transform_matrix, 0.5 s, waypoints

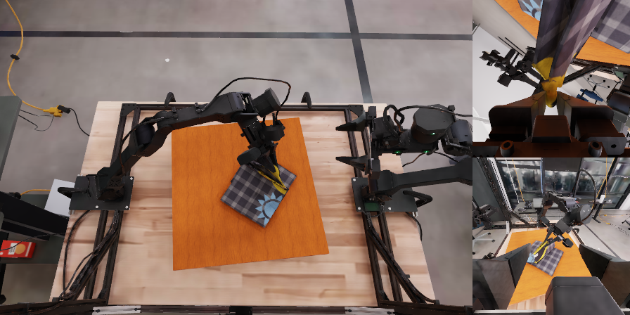R 25 -240 374, 12 94 -33, 99 -13 0, 80. L 16 -88 230, -73 -50 -46, 68 -55 -48, 12. Camera -307 19 1024, 41 0 -91, 1 -100 0
right matrix: 0.041 0.992 0.121 0.025 0.323 -0.128 0.938 -0.240 0.946 0.001 -0.325 0.374; gripper: 0.080
left matrix: 0.009 0.680 -0.733 0.016 0.667 -0.550 -0.502 -0.088 -0.745 -0.485 -0.459 0.230; gripper: 0.012

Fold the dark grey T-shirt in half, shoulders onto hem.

left matrix: 0.006 0.667 -0.745 0.023 0.680 -0.549 -0.486 -0.095 -0.733 -0.504 -0.457 0.204; gripper: 0.000
